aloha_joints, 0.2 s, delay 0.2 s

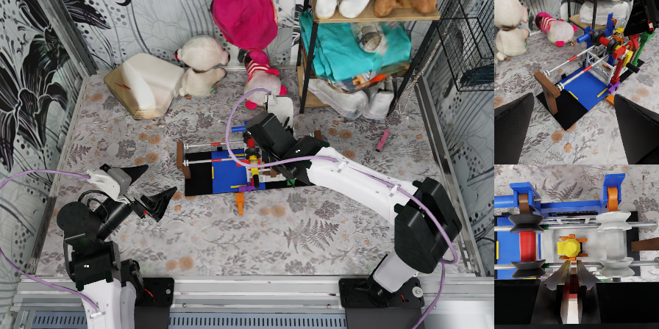R joints 47 93 73 -27 32 31, 336 -48 173, 78 7 -62, 7 -100 -2, 7. L joints 16 16 17 2 55 -3, 212 222 236, 79 -62 2, -62 -79 -1, 89. Camera -157 -10 963, 49 3 -87, 1 -100 -3
[0.286, 0.277, 0.289, 0.029, 0.965, -0.056, 0.99, 0.818, 1.625, 1.274, -0.475, 0.550, 0.549, 0.08]

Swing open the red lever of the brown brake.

[0.286, 0.277, 0.289, 0.029, 0.965, -0.056, 1.00, 0.820, 1.626, 1.271, -0.491, 0.545, 0.545, 0.07]
